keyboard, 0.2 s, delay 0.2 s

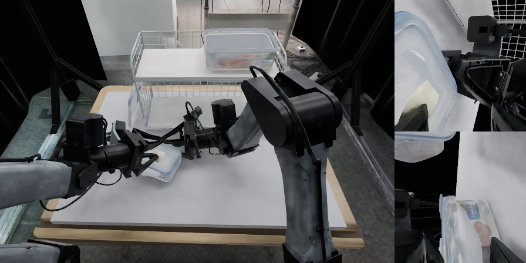R -84 521 409, -98 17 -4, 17 98 9, 53. L -108 482 363, 70 45 55, 35 -89 28, 54. Camera 565, 0 75 66, 100 0 0

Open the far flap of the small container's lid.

R> d1 r28 w1 i3 q5 j5
